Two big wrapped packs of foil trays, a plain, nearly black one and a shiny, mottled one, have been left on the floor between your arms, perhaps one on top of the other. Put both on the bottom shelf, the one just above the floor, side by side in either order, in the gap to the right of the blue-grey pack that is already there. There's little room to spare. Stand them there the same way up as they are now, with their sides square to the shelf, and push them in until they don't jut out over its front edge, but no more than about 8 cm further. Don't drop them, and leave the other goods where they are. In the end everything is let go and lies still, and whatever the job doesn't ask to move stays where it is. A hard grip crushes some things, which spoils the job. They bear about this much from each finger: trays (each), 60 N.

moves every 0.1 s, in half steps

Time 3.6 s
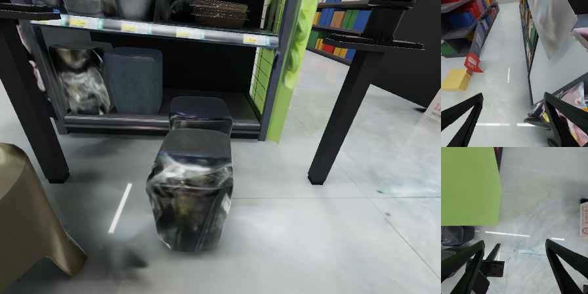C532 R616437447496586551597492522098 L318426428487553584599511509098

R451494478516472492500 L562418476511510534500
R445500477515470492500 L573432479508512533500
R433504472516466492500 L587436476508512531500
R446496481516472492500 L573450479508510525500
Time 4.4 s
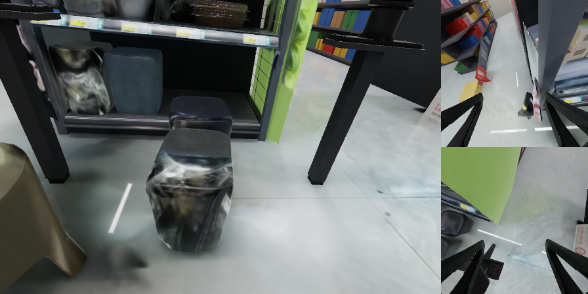C532 R600441438489581557588481544098 L340415422484547587595532501098

R452502483513474495500 L580482496505516521500
R450506484513470495500 L584496499504518517500
R446512481513468495500 L597502498503520518500
R455504487514474497500 L580496498504518515500
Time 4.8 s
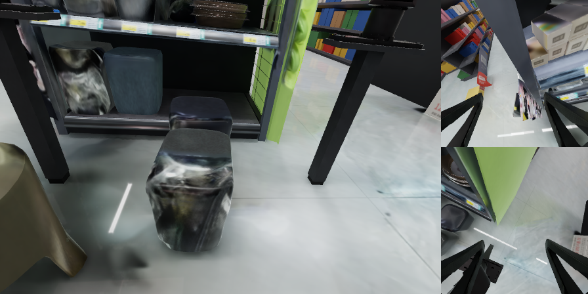C532 R593443434485579559581476554098 L351415421486545588592540494098

R457504486512474497500 L578498499503520518500
R455508487512472497500 L582508499502522516500
R450512484514468497500 L595516498503526518500
R462506487512474497500 L576508497502520516500
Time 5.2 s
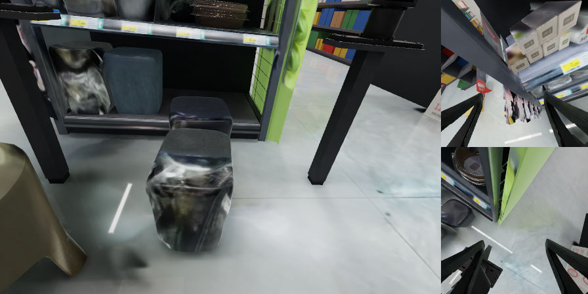C532 R587445431479577560573472562098 L364417421492544590587547485098

R462506487512472497500 L573512496502522516500
R458510488512468497500 L577520495500526516500
R452514483512466497500 L583528493499528519500
R450516484512462497500 L586530488501532520500
